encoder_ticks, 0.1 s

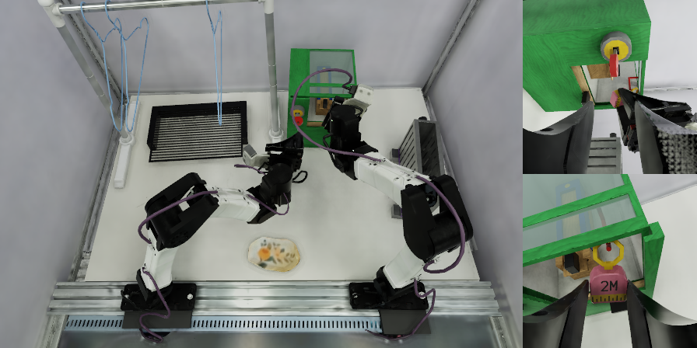R joints 22 93 57 20 33 22, 474 -205 201, 95 -20 -24, -26 -94 -23, 36. L joints -56 116 61 54 -53 -84, 390 -75 191, 100 -8 -2, 1 -10 99, 43. Camera -174 -13 980, 50 4 -87, 0 -100 -4
2300,3104,2696,2274,2423,2297,36,1410,3372,2737,2668,1450,1090,43

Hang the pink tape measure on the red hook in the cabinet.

2297,3117,2707,2274,2424,2297,0,1410,3372,2737,2668,1450,1090,44
